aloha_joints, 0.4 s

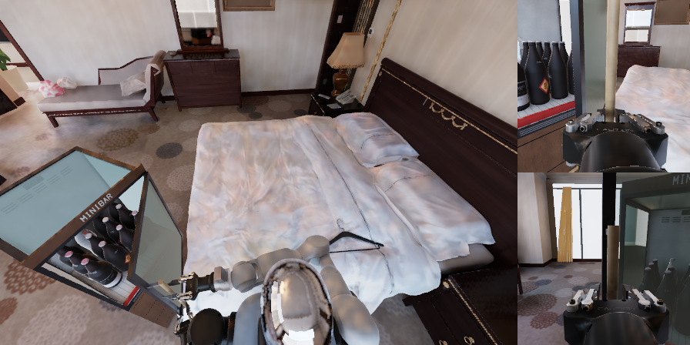R joints 2 92 -58 114 67 -21 14, 129 412 419, -15 98 -13, 99 16 0, 37. L joints 155 -78 -41 -130 -23 -42 -19, 134 399 208, 90 39 -22, 39 -92 0, 17. Camera -68 73 1261, 70 0 -72, 1 -100 1
[2.701, -1.353, -0.712, -2.271, -0.394, -0.731, -0.337, 0.17, 0.043, 1.612, -1.007, 1.998, 1.162, -0.373, 0.252, 0.36]

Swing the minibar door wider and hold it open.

[2.699, -1.350, -0.711, -2.275, -0.390, -0.728, -0.335, 0.00, 0.048, 1.611, -1.010, 1.996, 1.165, -0.369, 0.253, 0.00]
